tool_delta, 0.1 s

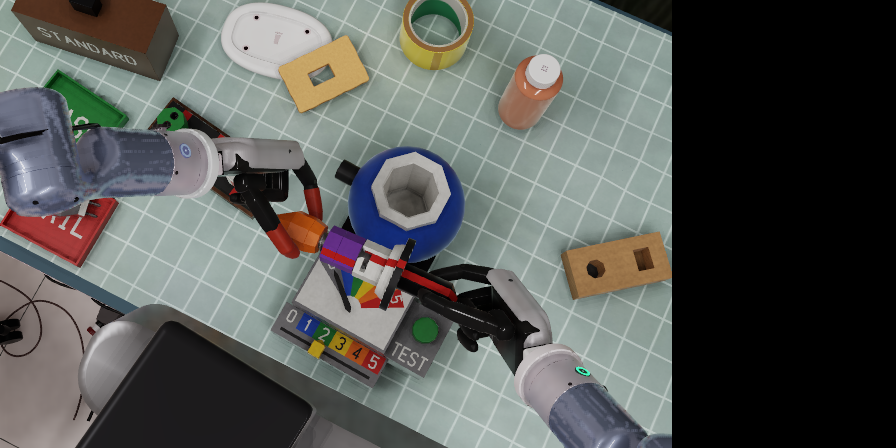R 91 810 119, -89 4 46, 32 76 57, 25, tips -12 73 144, -28 113 143, -27 76 81, -46 83 80, -63 89 75. L -33 818 180, 67 36 -65, 34 62 70, 52, tips 14 57 146, 28 125 143, 26 80 79, 43 81 74, 61 89 69. Camera 1109, 0 98 22, 100 0 0

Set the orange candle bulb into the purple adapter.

R503501497499505483475t500500500i500500500 L499499501505486488506t500500500i500500500
